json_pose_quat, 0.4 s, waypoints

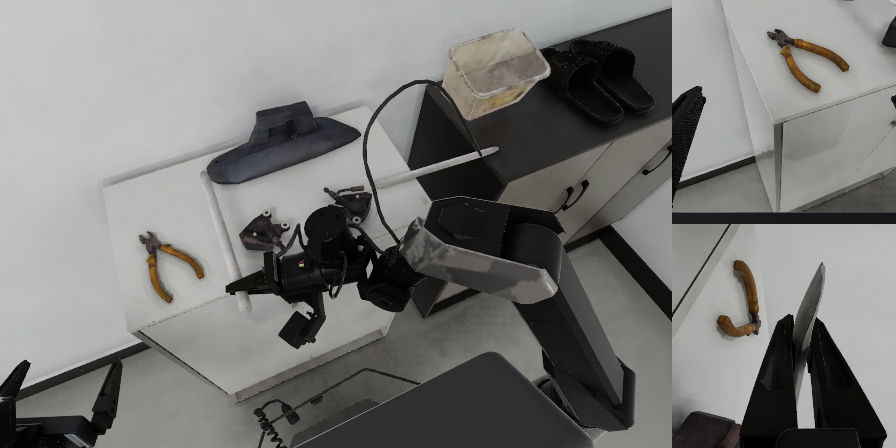R 340 79 95, 29 93 -23, 2 23 97, 9. L 293 286 162, 90 -35 -26, -37 -93 0, 106. Camera 66 38 670, 47 -21 -86, -42 -91 0
{"right": {"position": [0.340, 0.079, 0.095], "rotation": [0.107, 0.099, 0.778, 0.612], "gripper": 0.009}, "left": {"position": [0.293, 0.286, 0.162], "rotation": [0.113, 0.778, -0.149, 0.600], "gripper": 0.106}}

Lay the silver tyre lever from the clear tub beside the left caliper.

{"right": {"position": [0.338, 0.085, 0.061], "rotation": [0.108, 0.086, 0.775, 0.617], "gripper": 0.000}, "left": {"position": [0.293, 0.287, 0.162]}}
